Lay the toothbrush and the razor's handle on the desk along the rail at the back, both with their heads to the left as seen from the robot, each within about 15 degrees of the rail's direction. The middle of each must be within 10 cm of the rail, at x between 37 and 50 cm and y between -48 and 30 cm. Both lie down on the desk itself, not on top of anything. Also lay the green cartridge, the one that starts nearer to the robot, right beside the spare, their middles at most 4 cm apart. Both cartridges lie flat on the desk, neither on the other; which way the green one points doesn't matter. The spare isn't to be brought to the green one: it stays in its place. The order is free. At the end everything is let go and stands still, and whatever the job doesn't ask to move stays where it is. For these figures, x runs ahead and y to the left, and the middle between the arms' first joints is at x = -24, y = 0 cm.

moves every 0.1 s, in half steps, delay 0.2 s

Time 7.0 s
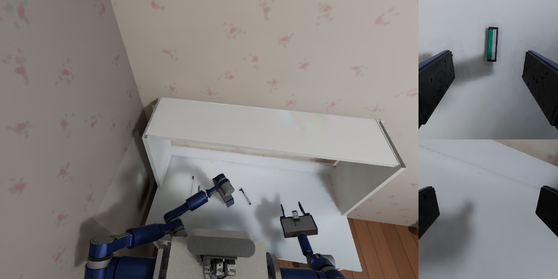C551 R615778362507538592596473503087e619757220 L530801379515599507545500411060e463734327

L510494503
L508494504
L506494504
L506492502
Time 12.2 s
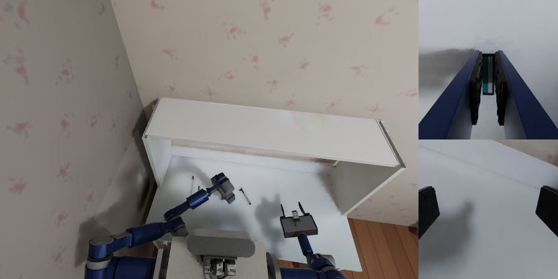C551 R615778362507538592596473503087e619757220 L525803386514598512567500426009e463734328

L432496536500448502491
L434498536502448502491
L436506534502450500491
L442508534502452500491
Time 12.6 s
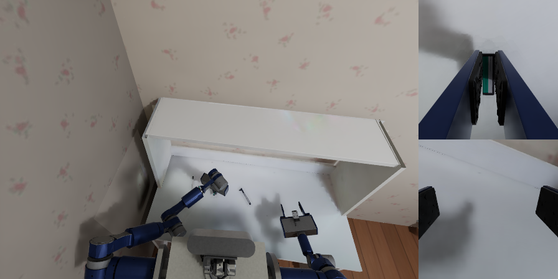C551 R615778362507538592596473503087e619757220 L511802393507598516591501458009e459737328

L450512527502460500491
L457514523504466500491
L467516518502474500491
L477518513502484500491
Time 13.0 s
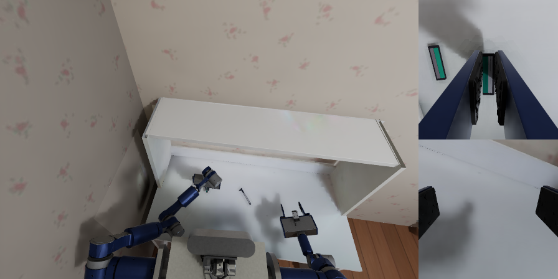C551 R615778362507538592596473503087e619757220 L499804399501598519599501489009e456739328

L488514507502492500491
L496510502
L500506500
hold
